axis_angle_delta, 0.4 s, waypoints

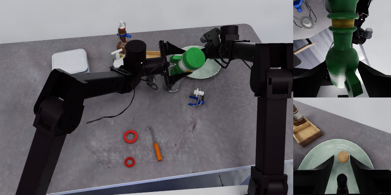R 604 -275 45, 65 43 -62, 55 -83 0, 45. L 418 -173 183, 7 -100 -4, 89 5 46, 70. Camera -117 14 717, 60 -6 -80, -10 -100 0

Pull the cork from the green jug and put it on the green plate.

right position: 0.0 0.0 0.0; rotation: -0.91 -0.21 -0.36 0.1; gripper: 4.6
left position: -4.6 0.0 -2.5; rotation: 0.09 -0.99 -0.12 33.1; gripper: 2.9
